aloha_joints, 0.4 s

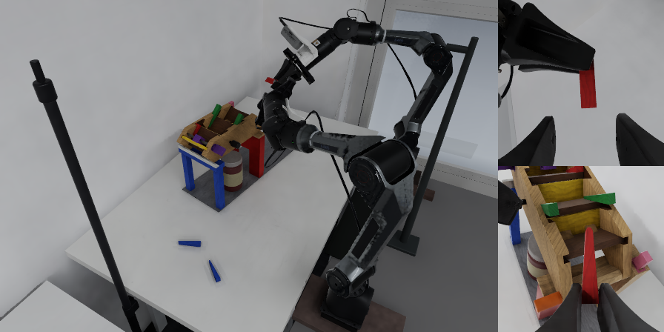R joints 19 83 -81 33 45 -57, 363 -83 323, 57 58 -58, 80 -56 23, 9. L joints -23 83 -59 70 -41 59, 342 6 339, 50 -87 -4, 47 31 -82, 36. Camera -27 787 775, 38 -68 -63, -87 -49 0
[-0.402, 1.452, -1.031, 1.228, -0.710, 1.031, 0.41, 0.325, 1.443, -1.412, 0.571, 0.788, -0.987, 0.10]

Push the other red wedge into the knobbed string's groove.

[-0.447, 1.507, -1.077, 1.186, -0.663, 1.051, 0.41, 0.325, 1.443, -1.412, 0.571, 0.788, -0.987, 0.00]
